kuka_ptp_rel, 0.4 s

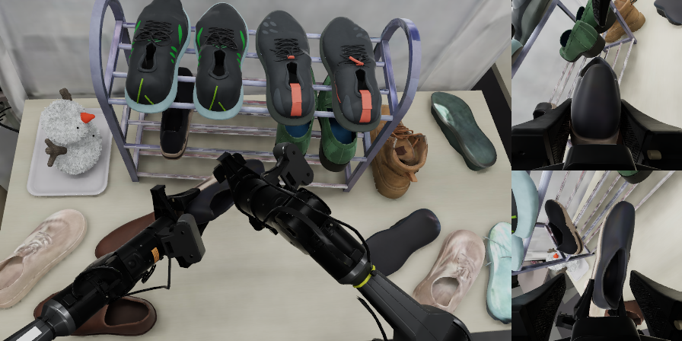R joints 45 86 -94 -11 64 94, 303 -35 352, 55 32 -77, -54 -56 -63, 83. L joints -41 76 -44 30 0 20, 294 35 271, 68 -60 -41, -67 -28 -69, 55. Camera -3 6 1046, 43 -10 -90, -5 -99 9

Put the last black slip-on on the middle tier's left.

R: GRIP(83.6)
L: PTP_REL {A1 3.03, A2 5.42, A3 -2.22, A4 -16.56, A5 -8.51, A6 7.31}
L: GRIP(13.5)
